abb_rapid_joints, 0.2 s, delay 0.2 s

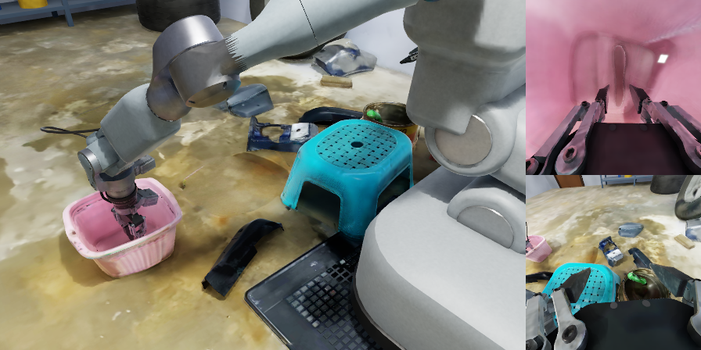R joints -127 64 68 136 35 -24 -24, 300 -315 389, 78 25 -57, 29 -96 -2, 101. L joints 10 -45 66 -31 -12 -8 45, 480 527 49, 8 -3 -100, -98 -16 -7, 36. Camera -265 746 778, 61 -54 -59, -66 -75 0
T_ROB_R: MoveAbsJ [-126.8,63.9,68.5,136.3,34.7,-24.5,-24.0], vmax, fine, tool0;
T_ROB_R: g_MoveTo 101.4;
T_ROB_L: MoveAbsJ [9.9,-45.2,66.5,-31.3,-12.5,-7.6,45.4], vmax, fine, tool0;
T_ROB_L: g_MoveTo 36.5;

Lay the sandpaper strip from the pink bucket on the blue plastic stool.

T_ROB_L: MoveAbsJ [10.7,-47.0,66.2,-28.2,-13.1,-8.4,45.6], vmax, fine, tool0;
T_ROB_L: g_MoveTo 36.1;
